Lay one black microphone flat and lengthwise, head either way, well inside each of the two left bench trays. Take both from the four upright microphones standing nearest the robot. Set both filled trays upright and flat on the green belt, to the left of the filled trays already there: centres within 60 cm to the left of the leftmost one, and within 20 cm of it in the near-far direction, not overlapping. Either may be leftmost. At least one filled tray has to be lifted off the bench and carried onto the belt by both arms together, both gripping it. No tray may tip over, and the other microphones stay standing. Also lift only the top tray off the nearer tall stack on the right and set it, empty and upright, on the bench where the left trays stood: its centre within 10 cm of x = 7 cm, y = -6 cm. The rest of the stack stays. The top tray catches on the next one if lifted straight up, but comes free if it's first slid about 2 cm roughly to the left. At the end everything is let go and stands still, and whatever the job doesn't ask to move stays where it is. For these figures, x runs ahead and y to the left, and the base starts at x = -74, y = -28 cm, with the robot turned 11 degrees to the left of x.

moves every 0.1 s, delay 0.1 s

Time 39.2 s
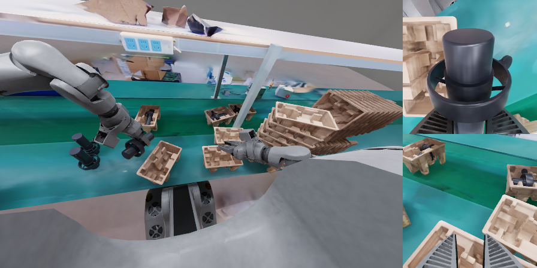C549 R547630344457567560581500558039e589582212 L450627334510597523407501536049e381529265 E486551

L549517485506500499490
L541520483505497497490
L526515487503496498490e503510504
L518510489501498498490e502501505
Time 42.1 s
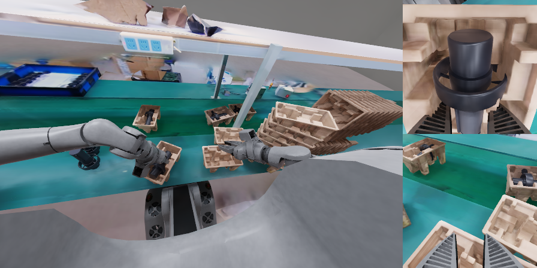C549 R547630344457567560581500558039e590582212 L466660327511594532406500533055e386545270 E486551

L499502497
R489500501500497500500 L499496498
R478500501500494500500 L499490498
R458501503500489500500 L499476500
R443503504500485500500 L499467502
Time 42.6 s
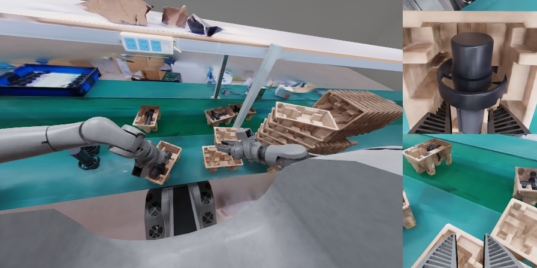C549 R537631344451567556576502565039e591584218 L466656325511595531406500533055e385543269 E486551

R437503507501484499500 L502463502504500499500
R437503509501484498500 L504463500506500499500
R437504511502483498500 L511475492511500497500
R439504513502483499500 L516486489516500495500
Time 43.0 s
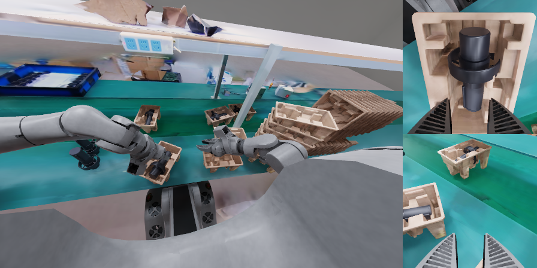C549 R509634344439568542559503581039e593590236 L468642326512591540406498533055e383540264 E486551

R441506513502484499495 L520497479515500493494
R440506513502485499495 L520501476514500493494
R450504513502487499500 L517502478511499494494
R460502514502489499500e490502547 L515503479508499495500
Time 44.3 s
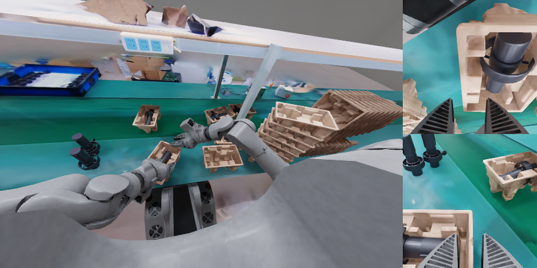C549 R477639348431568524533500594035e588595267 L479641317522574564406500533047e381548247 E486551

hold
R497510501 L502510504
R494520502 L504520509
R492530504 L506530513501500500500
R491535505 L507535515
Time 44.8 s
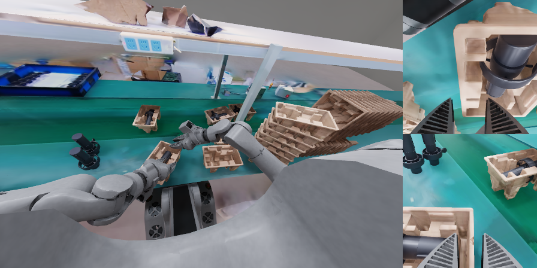C549 R475646348431568524532500595035e587596266 L479647320522573565405499533047e382552249 E486551

R493527505 L506529510501500499500
R495516504 L505518506
R498507503500501500465 L503509502500500500460
R499502502500501500465 L502503501500500500460
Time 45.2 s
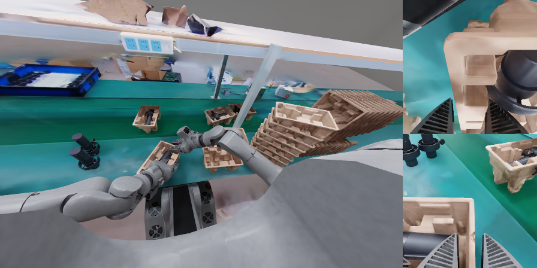C549 R473654349431568524533501594016e585597265 L481656323522572565406500533027e385557251 E486551

R500500502500501500484 L500501500500500500473
R500500501500501500488 L499501500500500500475
R501500501500501500488 L499501500500500500475
R501500501500500500488 L500501500500500500475
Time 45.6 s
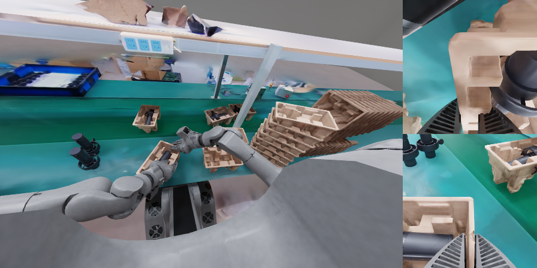C549 R472654350431568524533501594013e584597266 L481656323522572566405500533026e385557251 E486551

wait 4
R501491500 L500492500
R501482500 L500483500
R503463507500503500490 L500465506500503500490
R505450514500505500490 L500452512500505501490
R518465543501515501490 L504466539501515501490
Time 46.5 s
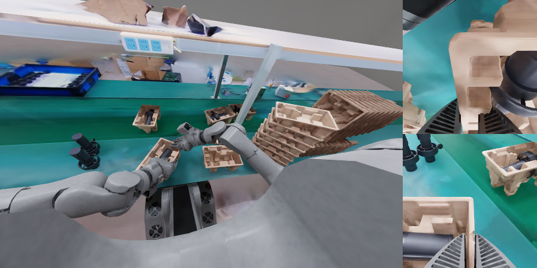C549 R474642351432569525536501593013e582597267 L482644325525572564407501536026e383551253 E486551

R531485567501525501490 L508487563501525501490
R535500574501528500490 L508500573500527501490
R533504574501526500490 L508503574500526501490
R527503574501520501490 L508502577501520501490
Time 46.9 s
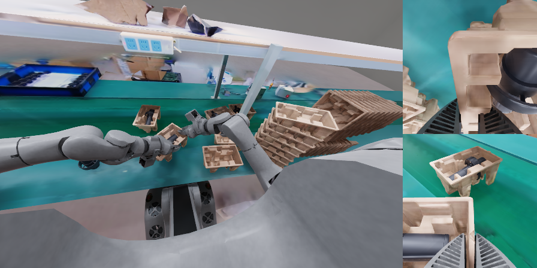C549 R487640378445569548566501575013e571598271 L486643351546572552425500566026e384543265 E486551

R522502574500516501490 L508501577501514501490e526506549
R517499576501511500490 L508499578501509501490e531507548
R513499576501507499490 L508499576501505500490
R510497576501502500490 L508497576
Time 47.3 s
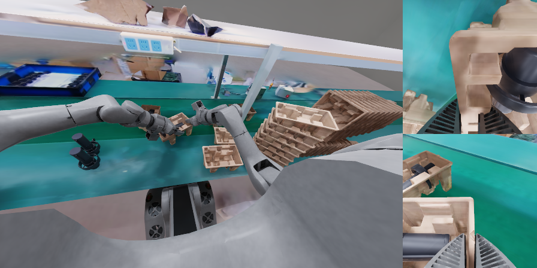C549 R494643406453569555577502564012e561595285 L488645379553573544436500577026e395544283 E486551

R508495577 L508495576
R507498576 L509498574501499500490
R507501574502500499490 L509501572
R506513551 L508513549501499500490
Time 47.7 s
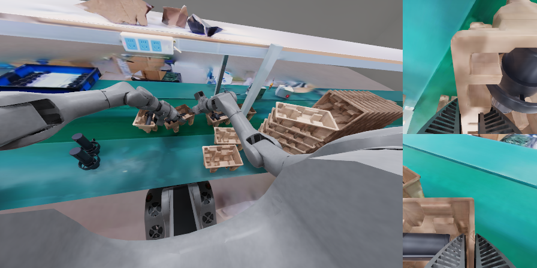C549 R496645434452569554576502565012e556585304 L489647407553573544436500576026e413544299 E486551

R505522531 L508523529
R503526512 L506525510
R502522505 L505521503
R501514502 L504513500
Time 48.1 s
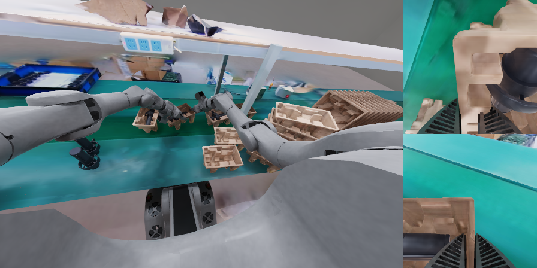C549 R497654441452568555577502564012e551578311 L490656414552573545435499576026e430546306 E486551

R501509501 L504508500
R501503502501499499517 L503502500500500499517
R501501501500499499517 L502500500500500500517
R500500501500500499516 L502500499500500500516
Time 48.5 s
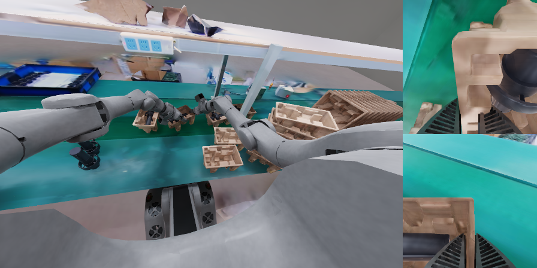C549 R497656442452568556576501564024e550578312 L491658414552572545435500576038e433547306 E486551

R499500499500500500505
R499501498
R500502498
R500502499
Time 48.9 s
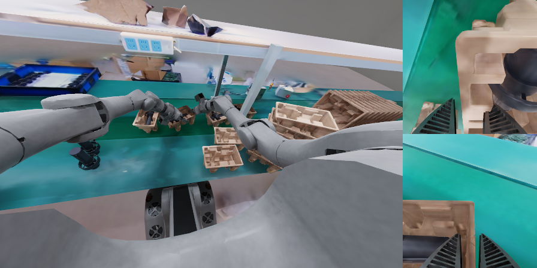C549 R497655442452568556576501564026e550577312 L491658414552572545435499576041e433547306 E486551

hold
hold
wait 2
R502488497 L497488498
R504476494 L495476496
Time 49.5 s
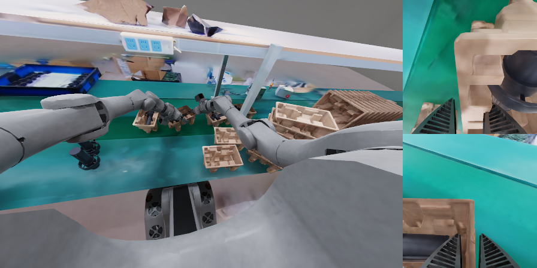C549 R497654441452568556576500565026e552579311 L492657413552572545435500576041e429546305 E486551

R514458484 L485455493
R520446475501500501500 L478442490
R531450461503499502500 L468443488501497501500
R538461449504498503500 L464451488501496501500
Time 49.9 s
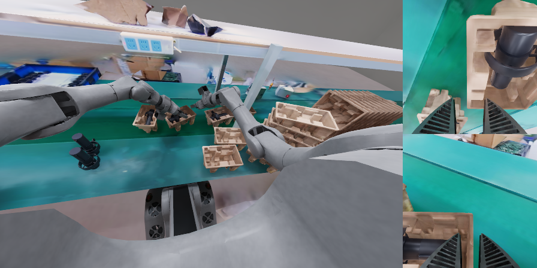C549 R504633433451565558576500565026e563585303 L486638409552572546434500575041e412539299 E486551

R542469443504498502500 L459462483500496501500
R540470442503498502500 L455467482500496500500
R538469442503499503500 L451476478500496500500
R538469442504499503500 L449482477501495501500
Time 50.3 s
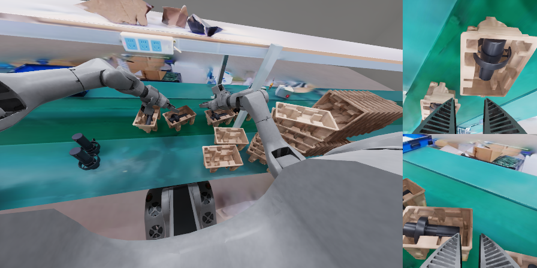C549 R521616414447558562575499566026e580592286 L470625401550572548431500572041e396533288 E486551

R537471441504499502500 L449488475501495501500
R537471442503499502500 L449493473500495500500
R537470443503501502500 L450494474500495500500
R538470444503502501500 L452493474500496500500
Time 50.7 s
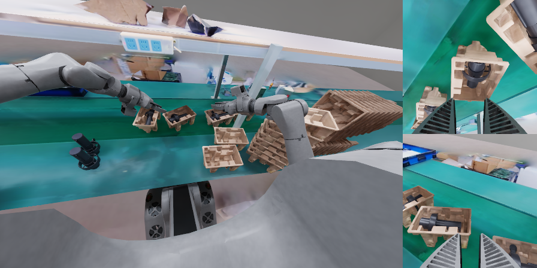C549 R538600393446551567576497565026e592593266 L451621391546572552426499567041e385529274 E486551

R537470445502503501500e516495448 L460494478500497500500
R539469447502505501500 L466495482500497500500
R540470448502507500500 L478496488
R541469449502508500500 L486496493
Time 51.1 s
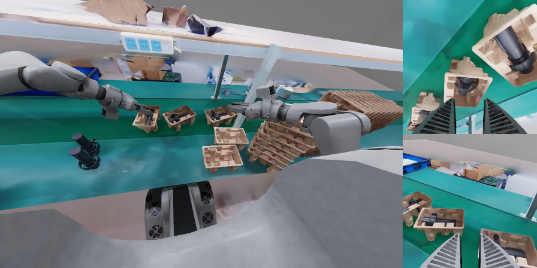C549 R556585374451547573581494558026e596591248 L438620383544573553423499564041e380525264 E486551

R542468452502510500500 L495497497
R543468454502511500500e498494466 L499498500
R544467456502513499500e502493474 L501498501
R548468458501515498500 L501498501
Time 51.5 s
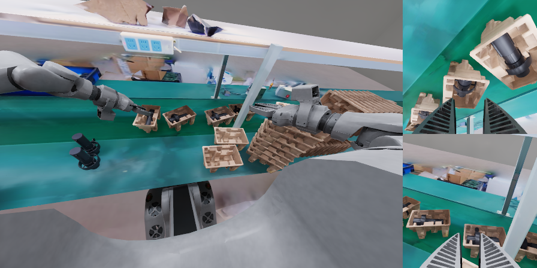C549 R575570356465544583589490543026e598588234 L436620382544573553423500564041e379525262 E486551

R551470462500516498500 L501498501
R558473467500518497500 L501498501
R568477471498522496505
R572483476496524496505e523451453
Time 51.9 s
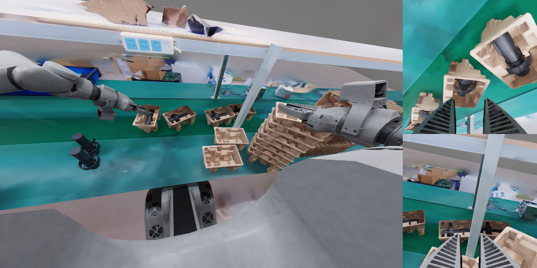C549 R597557342487544589597487520027e605577221 L436620383544572553423500564041e379525262 E486551

R578490484494526497507e521439448
R581493490494528498505
R581501497492529499507e520419457
R579507502491529500506e526416476
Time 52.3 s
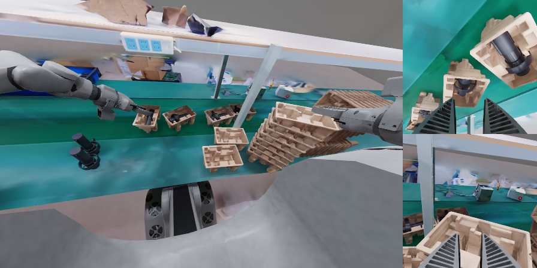C549 R627554339521549585598485485032e613556207 L436619383544572553423500564041e379525262 E486551

R565511505492524501507
R549511507493518502505
R530508507496511502500
R518506505497507501500
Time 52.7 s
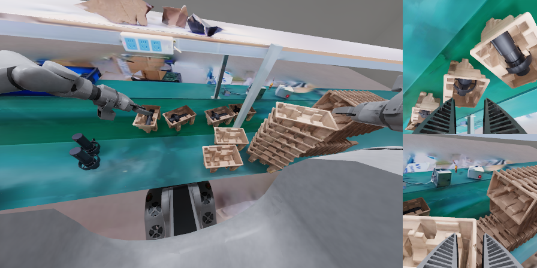C549 R649557341542556571590484460036e621535205 L436619383544572553423500564041e379524261 E486551

R507503503499503501500e504484501
R501502501e500489498
R500501499
hold
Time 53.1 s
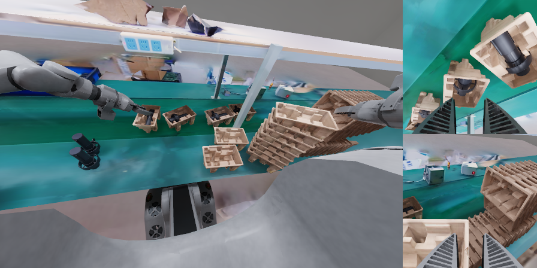C549 R651558341543558569589484458036e622531206 L436619383544572553423500564041e379524261 E486551

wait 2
R501510504
R503520506
R503529510
R503533512
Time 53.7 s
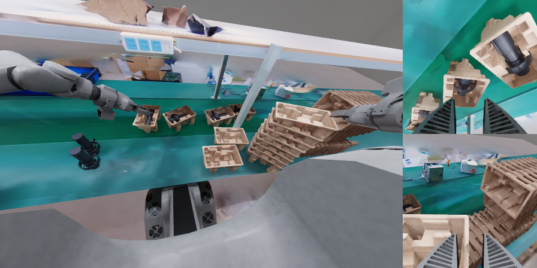C549 R652565343544558569589483458036e622533206 L436619383544572553423500564041e379524261 E486551

R501524510e499508502
R501513507e500501500
R502507502500501500463
R501503501500500500463
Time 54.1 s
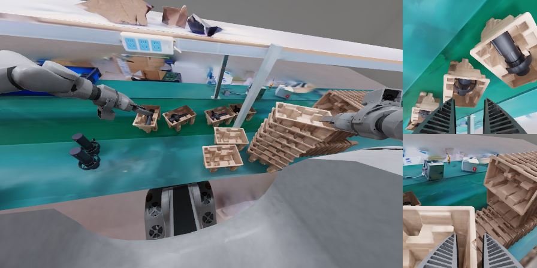C549 R653572346543557569589484458020e622537207 L436619383544572553423500564041e379524261 E486551

R501500500500500500480
R500501499500500500489
R501501499499500500489
R501501499499500500489
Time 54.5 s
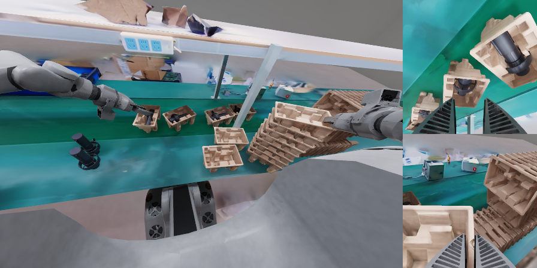C549 R653572346543557570589484458012e622537207 L436619383544572553423500564041e379524261 E486551

hold
hold
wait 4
R497500500
R495500501
